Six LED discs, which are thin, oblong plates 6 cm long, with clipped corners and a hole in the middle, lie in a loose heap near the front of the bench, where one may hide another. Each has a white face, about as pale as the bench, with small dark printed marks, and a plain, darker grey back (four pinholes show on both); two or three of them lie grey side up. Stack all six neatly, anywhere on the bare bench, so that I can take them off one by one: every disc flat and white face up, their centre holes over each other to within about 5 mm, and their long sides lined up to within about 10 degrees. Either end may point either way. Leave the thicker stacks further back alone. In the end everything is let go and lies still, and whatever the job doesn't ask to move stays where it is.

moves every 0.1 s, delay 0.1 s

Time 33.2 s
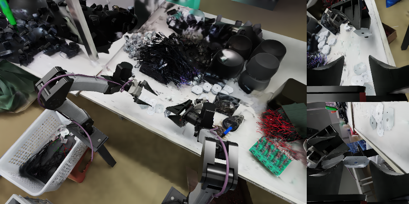C558 R521695359432531566518595474061 L502688370588522459453538420058

R508508503488511486490 L492512523529496511500
R506504506489510486490 L494509522528498512500
R506502508490510485490 L494511520525499514500
R506502508489510485490 L493513518523500516500
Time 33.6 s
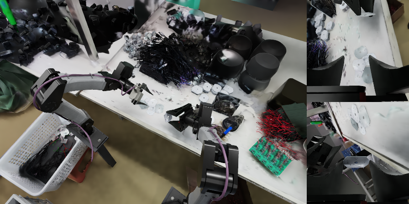C558 R521703357442553561522583449061 L497694375585545471450546427058

R507503508488510485490 L493514515521501518500
R507504508488510486490 L493516514519502519500
R507506508487511486490 L493519514517502521500
R506511507484511486490 L491523514515502522500
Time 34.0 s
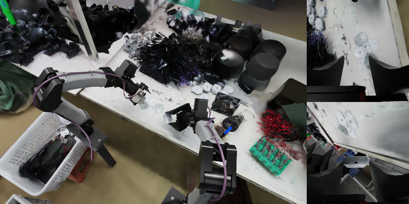C558 R522705356453571553528569433061 L494697379574565481441548435058

R506516506483512486490 L491523513514502523500
R507518506483512486490 L490522513513502524500
R507518505483512486490 L491522512511503524500
R507516506483512485490 L490522512511503524500
